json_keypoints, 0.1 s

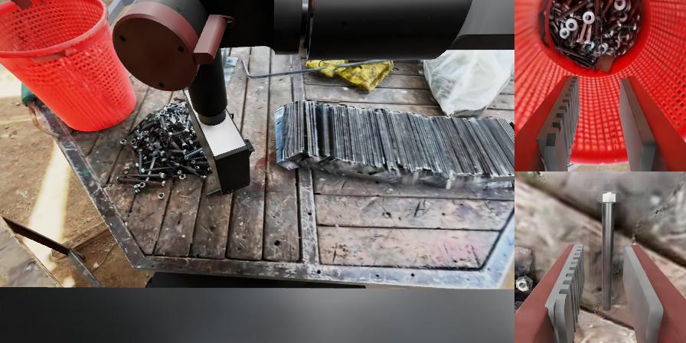R 346 58 31, 0 0 -100, -91 -42 0, 19. L 544 373 249, 19 -1 -98, 63 77 12, 20. Base. Head 0 57. Camera 109 0 417, 55 0 -84, 0 -100 1
{"right": {"points": [346.0, 57.6, 150.6, 363.8, 66.0, 30.6, 328.2, 49.4, 30.5]}, "left": {"points": [521.4, 374.2, 366.8, 556.4, 388.5, 251.3, 531.3, 358.2, 246.7]}, "base": [0.0, 0.0, 0.000], "head": [0.000, 1.001]}

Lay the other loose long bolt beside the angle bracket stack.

{"right": {"points": [346.2, 57.8, 144.8, 363.1, 65.7, 24.9, 329.2, 50.3, 24.8]}, "left": {"points": [521.2, 374.2, 366.9, 556.6, 388.8, 251.4, 531.1, 358.0, 246.7]}, "base": [0.0, 0.0, -0.001], "head": [0.000, 0.999]}
